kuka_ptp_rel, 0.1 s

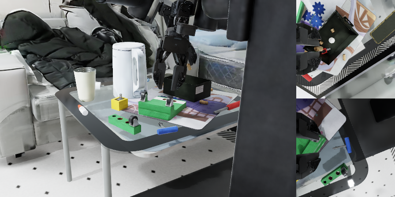R joints -23 -25 75 -123 62 14 91, 177 59 124, -5 20 -98, 39 90 17, 32. L joints -64 14 -87 -86 122 43 41, 333 -157 149, 0 -46 -89, -56 -73 38, 14. Camera -527 573 387, 80 -50 -33, -53 -85 0

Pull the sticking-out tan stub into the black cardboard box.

R: PTP_REL {A1 -1.53, A2 2.61, A3 0.02, A4 4.21, A5 -4.11, A6 -2.33, A7 1.06}
R: GRIP(33.0)
L: PTP_REL {A1 0.14, A2 -0.84, A3 0.58, A4 2.24, A5 -1.41, A6 0.75, A7 -2.32}
L: GRIP(0.0)
